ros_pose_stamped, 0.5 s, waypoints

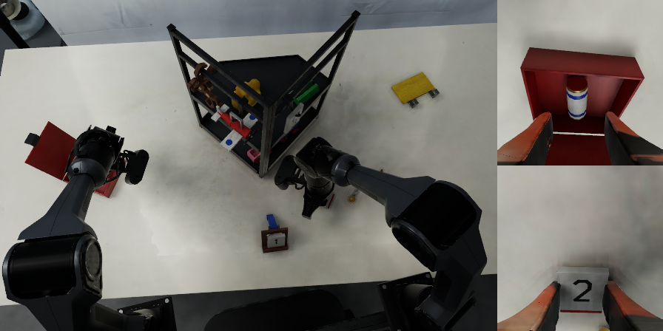R 263 -132 14, -13 -22 -97, 86 -51 0, 39. L 364 401 70, 13 42 -90, -95 30 0, 45. Camera 73 59 874, 31 -2 -95, -8 -100 -1
right_pose: {position: {x: 0.2628, y: -0.1318, z: 0.0143}, orientation: {x: 0.862, y: 0.490, z: -0.112, w: 0.062}}
right_gripper: {position: 0.0392}
left_pose: {position: {x: 0.3637, y: 0.4011, z: 0.0702}, orientation: {x: -0.577, y: 0.786, z: 0.133, w: 0.179}}
left_gripper: {position: 0.0447}

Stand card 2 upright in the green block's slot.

right_pose: {position: {x: 0.2629, y: -0.1318, z: 0.0301}, orientation: {x: 0.862, y: 0.490, z: -0.112, w: 0.062}}
right_gripper: {position: 0.0327}
left_pose: {position: {x: 0.3649, y: 0.4160, z: 0.0898}, orientation: {x: -0.618, y: 0.759, z: 0.107, w: 0.175}}
left_gripper: {position: 0.0385}
